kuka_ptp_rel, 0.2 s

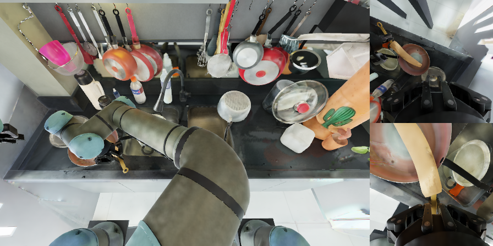R joints 144 -49 69 -96 -98 198, 324 296 79, -3 -28 -96, 61 -77 21, 16. L joints 122 -104 118 -120 -101 10, 333 612 267, 32 -2 -95, -34 93 -14, 26. Camera 79 0 758, 55 -2 -83, -1 -100 2

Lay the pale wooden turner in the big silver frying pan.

R: PTP_REL {A1 -0.01, A2 0.02, A3 0.06, A4 -0.13, A5 0.00, A6 -0.01}
R: GRIP(0.0)
L: GRIP(26.2)
